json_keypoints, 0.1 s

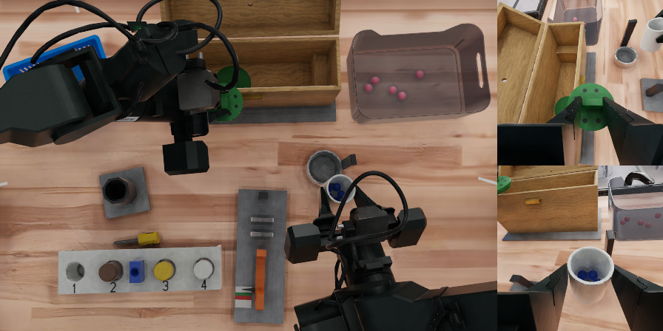R 43 -126 86, 83 18 -53, 13 -98 -13, 42. L 164 41 145, 13 -67 -73, -99 -9 -10, 22. Camera 2 1 858, 11 0 -99, 0 -100 0
{"right": {"points": [-56.6, -148.4, 149.6, 38.5, -96.2, 89.9, 46.7, -156.7, 81.8]}, "left": {"points": [148.5, 120.4, 233.0, 143.3, 38.8, 142.7, 184.8, 42.3, 146.8]}}

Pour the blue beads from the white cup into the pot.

{"right": {"points": [-49.7, -127.2, 165.5, 44.8, -101.8, 95.2, 44.7, -121.3, 90.9]}, "left": {"points": [148.4, 120.4, 233.2, 154.1, 39.6, 144.1, 173.9, 41.3, 146.1]}}
